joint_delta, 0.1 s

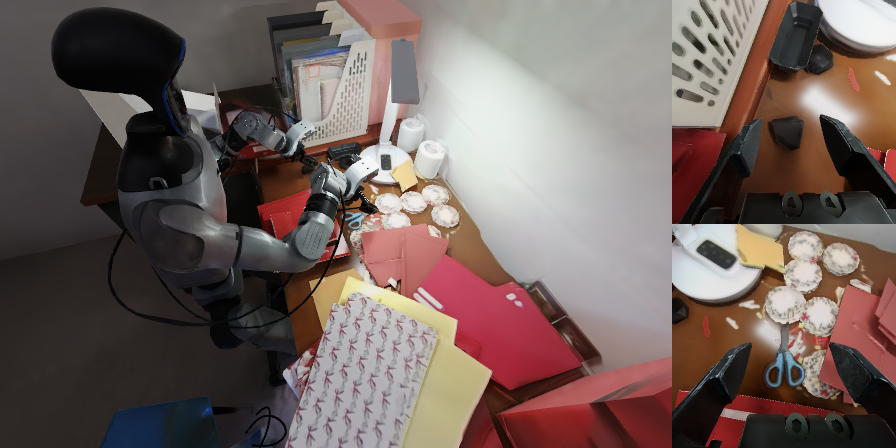R joints -67 -13 50 19 94 37 -61, 375 33 78, 64 14 -75, 22 -98 0, 82. L joints -10 35 22 -23 -80 75 54, 282 269 47, 63 20 -75, 31 -95 0, 60. Camera 150 -427 647, 18 57 -80, 95 -30 0

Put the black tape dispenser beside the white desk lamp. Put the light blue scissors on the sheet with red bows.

R515518495529452498532459 L503501502505504497495501
